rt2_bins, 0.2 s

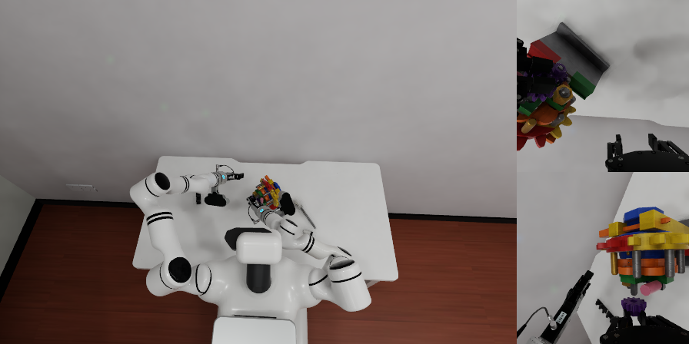R 380 57 196, 63 43 -65, -54 -37 -76, 15. L 519 124 175, 55 -36 -75, 23 93 -28, 46. Camera -157 -18 1373, 50 3 -87, 4 -100 -2

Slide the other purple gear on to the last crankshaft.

0 130 125 127 127 129 126 255 128 128 128 128 128 128 67
